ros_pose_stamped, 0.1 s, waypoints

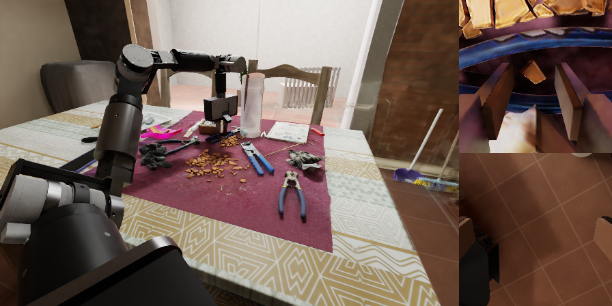R 333 -530 157, 29 4 -96, 1 -100 -4, 74. L 648 735 14, 1 -1 -100, -100 -1 -1, 27. Base. Head 50 28. Camera 105 38 387, 57 68 -46, 77 -64 0
right_pose: {position: {x: 0.3325, y: -0.5303, z: 0.1567}, orientation: {x: -0.989, y: 0.000, z: -0.145, w: 0.020}}
right_gripper: {position: 0.0740}
left_pose: {position: {x: 0.6476, y: 0.7351, z: 0.0144}, orientation: {x: -0.712, y: 0.702, z: -0.005, w: 0.000}}
left_gripper: {position: 0.0271}
base: {forward: 0.0000, left: 0.0000, turn_left: 0.000}
head: {pan: 0.873, tilt: 0.486}

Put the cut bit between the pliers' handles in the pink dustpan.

right_pose: {position: {x: 0.3326, y: -0.5302, z: 0.1565}, orientation: {x: -0.989, y: 0.000, z: -0.145, w: 0.020}}
left_pose: {position: {x: 0.6476, y: 0.7349, z: 0.0126}, orientation: {x: -0.714, y: 0.700, z: -0.005, w: -0.001}}
left_gripper: {position: 0.0222}
head: {pan: 0.868, tilt: 0.487}
